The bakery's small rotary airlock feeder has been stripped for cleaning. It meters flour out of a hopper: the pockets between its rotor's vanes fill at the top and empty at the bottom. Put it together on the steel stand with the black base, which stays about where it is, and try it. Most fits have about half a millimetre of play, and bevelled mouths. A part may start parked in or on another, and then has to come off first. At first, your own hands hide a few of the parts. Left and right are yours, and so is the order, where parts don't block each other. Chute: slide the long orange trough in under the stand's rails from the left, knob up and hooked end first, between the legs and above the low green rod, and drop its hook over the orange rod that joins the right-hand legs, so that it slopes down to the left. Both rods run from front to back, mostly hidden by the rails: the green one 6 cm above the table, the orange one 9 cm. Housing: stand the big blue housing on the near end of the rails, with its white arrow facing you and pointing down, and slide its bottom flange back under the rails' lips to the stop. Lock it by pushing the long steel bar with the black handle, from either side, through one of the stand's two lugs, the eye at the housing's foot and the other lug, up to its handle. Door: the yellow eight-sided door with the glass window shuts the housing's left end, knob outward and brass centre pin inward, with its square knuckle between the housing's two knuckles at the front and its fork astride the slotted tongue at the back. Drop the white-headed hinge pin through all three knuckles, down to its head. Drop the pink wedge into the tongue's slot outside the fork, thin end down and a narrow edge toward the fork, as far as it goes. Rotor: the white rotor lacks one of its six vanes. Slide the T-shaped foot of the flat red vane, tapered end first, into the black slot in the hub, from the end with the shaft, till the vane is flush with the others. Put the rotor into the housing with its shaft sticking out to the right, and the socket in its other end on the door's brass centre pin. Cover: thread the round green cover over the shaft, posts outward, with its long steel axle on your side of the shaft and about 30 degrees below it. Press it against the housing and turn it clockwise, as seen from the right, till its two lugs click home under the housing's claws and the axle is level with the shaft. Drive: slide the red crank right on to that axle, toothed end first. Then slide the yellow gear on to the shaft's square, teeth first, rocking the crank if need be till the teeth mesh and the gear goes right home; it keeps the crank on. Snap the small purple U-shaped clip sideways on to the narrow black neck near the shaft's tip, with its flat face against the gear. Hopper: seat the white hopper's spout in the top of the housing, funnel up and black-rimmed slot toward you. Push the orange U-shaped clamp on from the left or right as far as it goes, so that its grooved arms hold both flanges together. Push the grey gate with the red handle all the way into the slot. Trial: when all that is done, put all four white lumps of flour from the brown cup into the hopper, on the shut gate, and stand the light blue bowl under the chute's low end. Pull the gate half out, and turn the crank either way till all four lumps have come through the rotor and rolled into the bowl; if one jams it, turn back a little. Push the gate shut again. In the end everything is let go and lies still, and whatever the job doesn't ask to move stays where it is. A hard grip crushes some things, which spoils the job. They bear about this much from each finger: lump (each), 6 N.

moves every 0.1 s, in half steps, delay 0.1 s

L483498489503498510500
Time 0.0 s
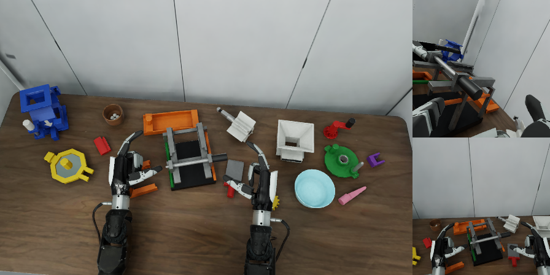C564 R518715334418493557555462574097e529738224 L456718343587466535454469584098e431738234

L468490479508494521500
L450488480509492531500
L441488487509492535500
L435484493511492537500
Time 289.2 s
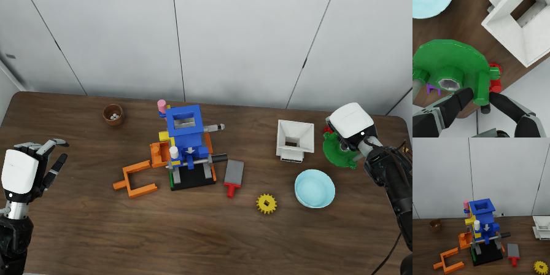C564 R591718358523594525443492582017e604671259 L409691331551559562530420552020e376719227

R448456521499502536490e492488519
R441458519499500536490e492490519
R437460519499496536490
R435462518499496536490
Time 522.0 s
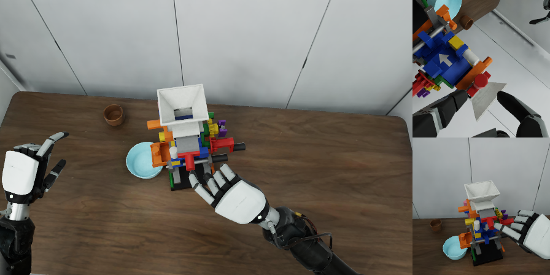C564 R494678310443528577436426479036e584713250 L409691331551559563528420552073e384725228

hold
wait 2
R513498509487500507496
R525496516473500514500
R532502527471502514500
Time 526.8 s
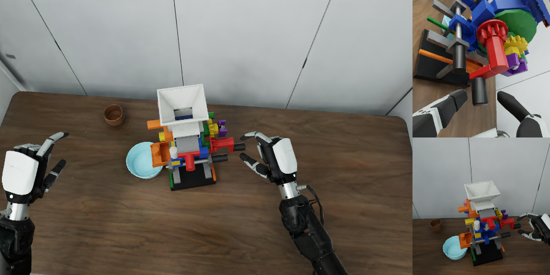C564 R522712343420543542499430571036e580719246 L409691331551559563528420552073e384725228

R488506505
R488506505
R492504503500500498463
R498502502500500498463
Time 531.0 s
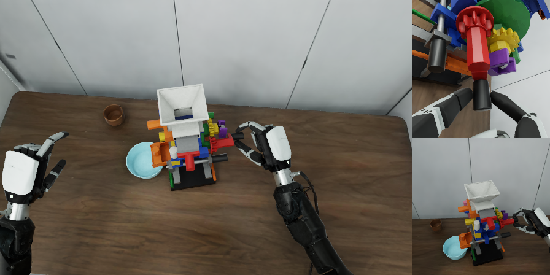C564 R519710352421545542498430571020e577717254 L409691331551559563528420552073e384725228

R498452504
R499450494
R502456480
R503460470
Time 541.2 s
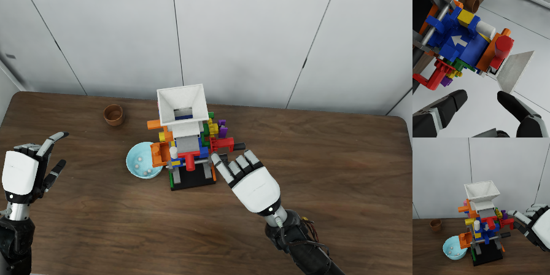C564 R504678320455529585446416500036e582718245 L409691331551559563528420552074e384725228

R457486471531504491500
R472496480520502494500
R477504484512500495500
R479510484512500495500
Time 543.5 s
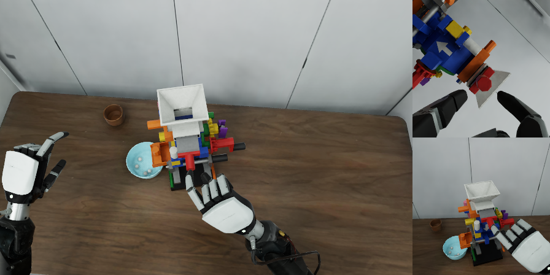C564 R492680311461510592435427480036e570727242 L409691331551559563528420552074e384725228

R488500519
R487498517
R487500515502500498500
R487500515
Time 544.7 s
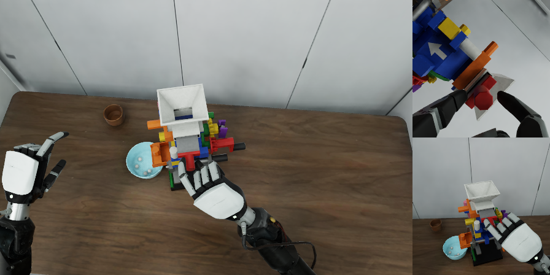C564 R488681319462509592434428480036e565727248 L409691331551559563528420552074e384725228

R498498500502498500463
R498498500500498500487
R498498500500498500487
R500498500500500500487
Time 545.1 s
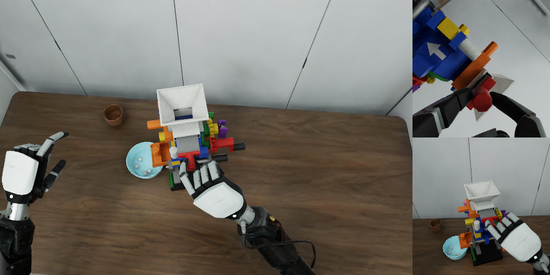C564 R488681320462509592434428479018e565726249 L409691331551559563528420552074e384725228

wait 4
R497500512
R494500527
R493500535
R493502535
R494502525
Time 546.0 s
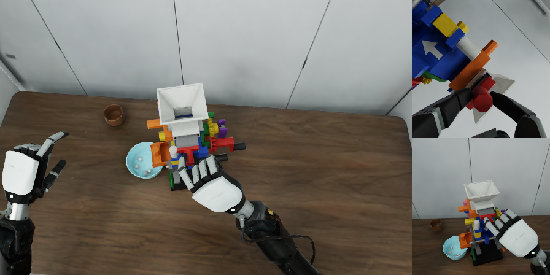C564 R487681323462508592434428478018e564725252 L409691331551559563528420552074e384725228

R496502520
R496502520
R497504516
R497504512
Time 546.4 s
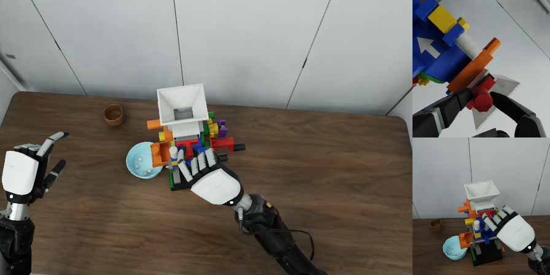C564 R486681327462508592433428479018e563725255 L409691331551559563528420552074e384725228

R497502512
R497502514
R497502514
R497502508
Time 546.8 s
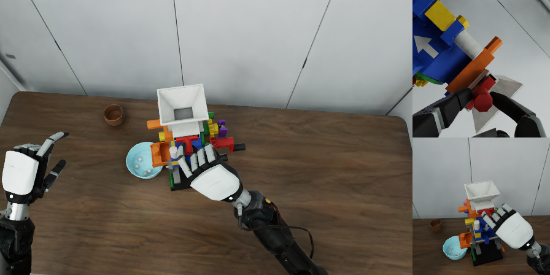C564 R486681330462508592433428479018e562724257 L409691331551559563528420552074e384725228

R498504504
R498504504
R498504504
R498504504
R498504502
R498504502
R498504502
R498504502
R498502502
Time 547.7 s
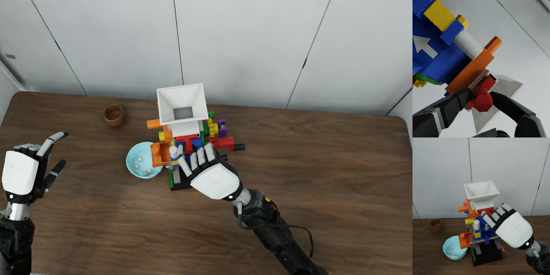C564 R486680330462508592434428478018e562724257 L409691331551559563528420552074e384725228

R498504502
R498504502
R498504502
R498504504498500500509
R498502504
R499504506
R497504508
R497504508498500498531
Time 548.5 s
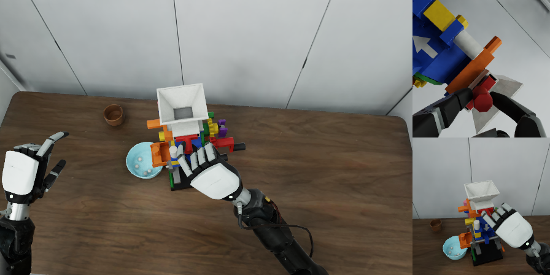C564 R486680330461507592434428478018e562724257 L409691331551559563528420552074e384725228

R497504506498500498531
R498502504498500500514
hold
hold
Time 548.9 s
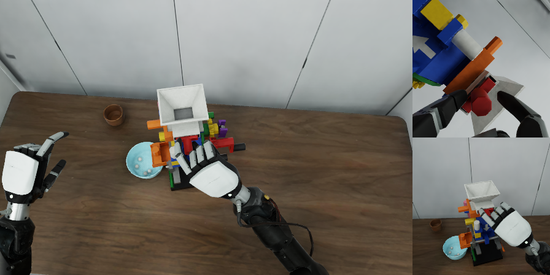C564 R485680331461508592433429478036e562724258 L409691331551559563528420552074e384725228

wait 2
R509500483
R513498469
R515496463
R512500477
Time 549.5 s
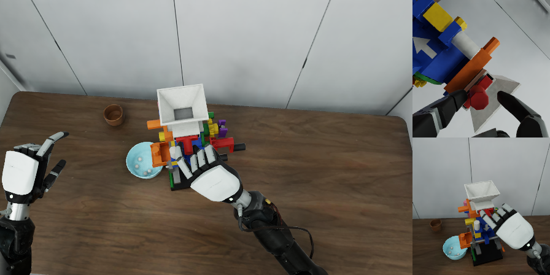C564 R486680328461508592434428478036e563724256 L409691331551559563528420552074e384725228

R511500483
R511500483
R510500481
R511500483
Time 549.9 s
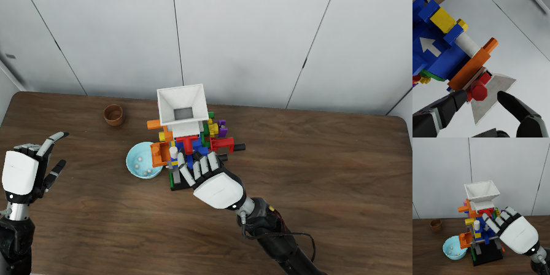C564 R487680324461508592434428478036e565725253 L409691331551559563528420552074e384725228

R511500485
R509500485
R509500485
R507500491
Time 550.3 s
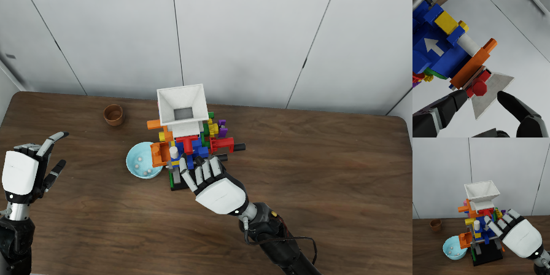C564 R488680321461509591434428478036e566725250 L409691331551559563528420552074e384725228

R506500496
R504500500
hold
hold
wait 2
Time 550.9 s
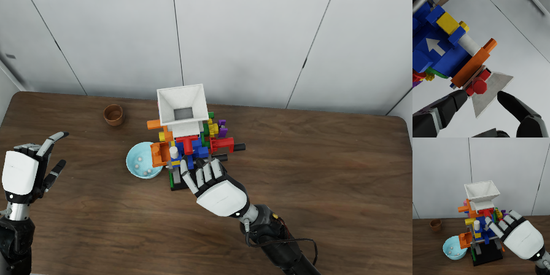C564 R489680320461509591434428479036e567725250 L409691331551559563528420552074e384725228

hold
hold
R533478509497506506539
R566454520491510513539
R580456521489512515518
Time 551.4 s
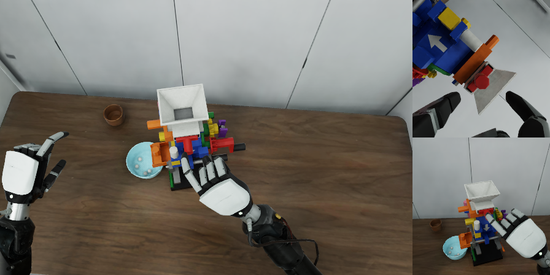C564 R493678321462510592436426482063e568725249 L409691331551559563528420552074e384725228

R578470517489512513505
R574480516489510513500
R549490510493506509500
R553496506491506509500
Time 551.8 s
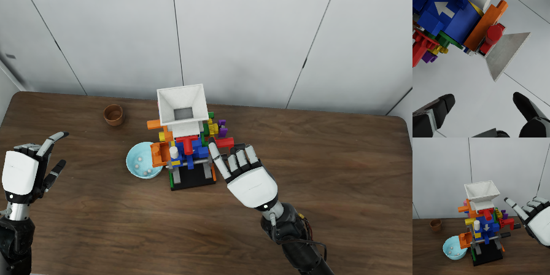C564 R507672325467514593442419492072e575722246 L409691331551559563528420552074e384725228

R564500503487508511500
R579502503485510513500e523498460
R552502502491508509500e510502471
R552508498489506507500
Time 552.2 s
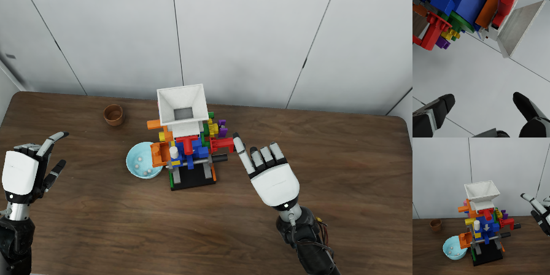C564 R519672326471519594449414502072e579721241 L409691331551559563528420552074e384725228

R560512493485504509500
R576512494483508511500
R552510496489506507500
R551512492487506507500
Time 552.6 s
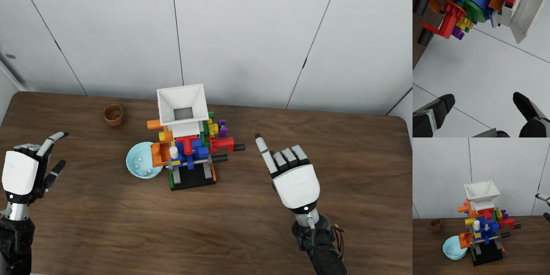C564 R530673325472527592455412512072e584720234 L409691331551559563528420552074e384725228

R561516489481506510500
R575520488479508510500
R551514492486506505500e513492463
R549518490485506507500e511494463
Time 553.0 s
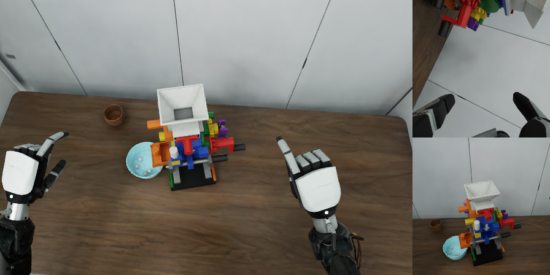C564 R542676323473536589461411524072e589716226 L409691331551559563528420552074e384725228

R557524485479504514500
R563528485479506512500
R565530486479506512500
R561534489479506514500
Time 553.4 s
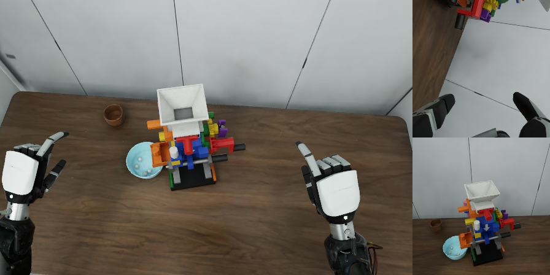C564 R552680320472544585470412536072e592714219 L409691331551559563528420552074e384725228

R555534491481508514500
R534522495487504509500
R526520496491504507500
R526518496493504507500
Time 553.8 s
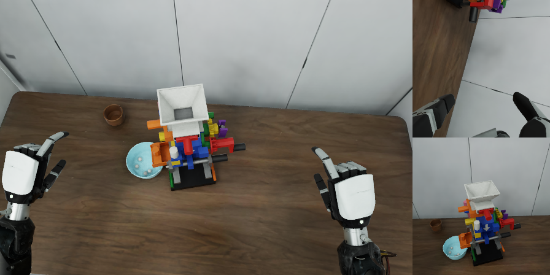C564 R561685319470551581478414546073e594711212 L409691331551559563528420552074e384725228

R524520496493504509500
R522516498493504507500
R516512499495504506500
R516510499497504506500
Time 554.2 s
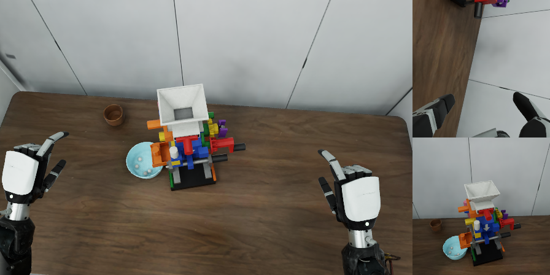C564 R564688318470553579483415551073e594711210 L409691331551559563528420552074e384725228

R516512499495504506500
R516512499495504506500
R514512499494504504500
R510508501
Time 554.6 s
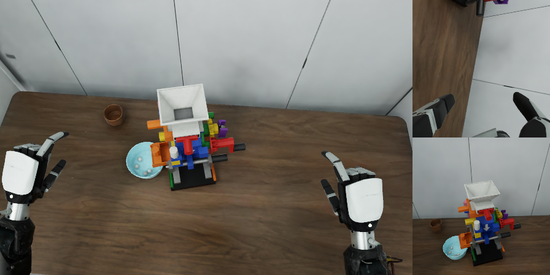C564 R567689318469555578487416553073e594711209 L409691331551559563528420552074e384725228

R506504501
R504502502
R504502502
R504502502
hold
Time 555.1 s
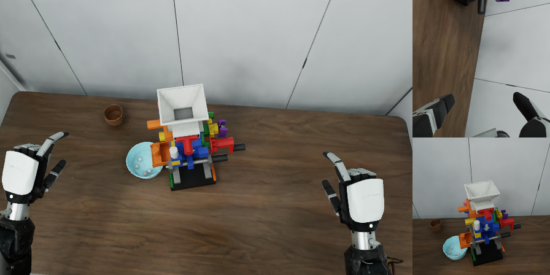C564 R567690318470555578488417554073e594711208 L409691331551559563528420552075e384725228

hold
hold
hold
hold
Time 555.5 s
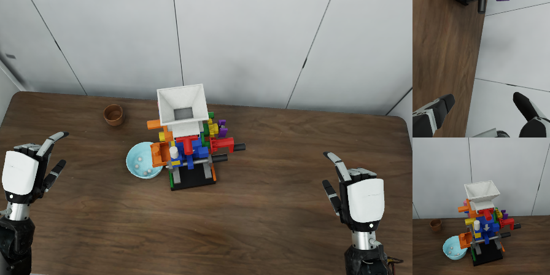C564 R568690318470555578488417555073e594711208 L409691331551559563528420552075e384725228

hold
hold
hold
hold
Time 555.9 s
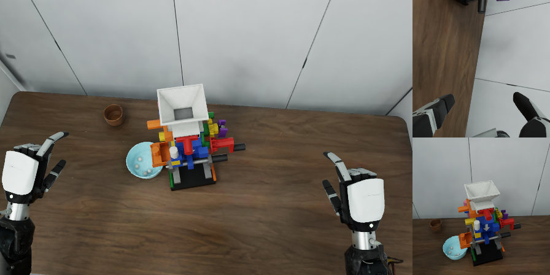C564 R568690318470555578488417555073e594711208 L409691331551559563528420552075e384725228

hold
hold
hold
hold
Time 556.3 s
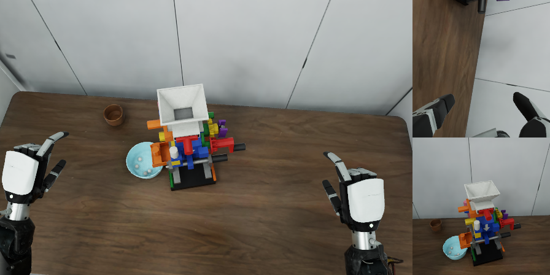C564 R568690318470555578488417555073e594711208 L409691331551559563528420552075e384725228

done
